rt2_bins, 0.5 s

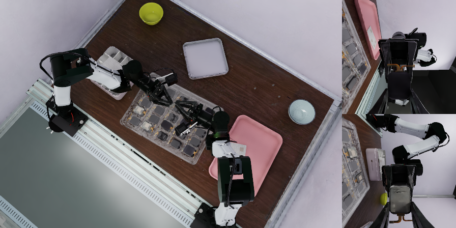R 269 -9 170, -10 100 0, -1 0 100, 33. L 254 21 170, -8 -100 1, -1 1 100, 33. Camera -17 -179 1175, 23 16 -96, 58 -81 0

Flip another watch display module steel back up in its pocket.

0 128 128 128 129 126 128 183 127 128 128 129 128 128 131
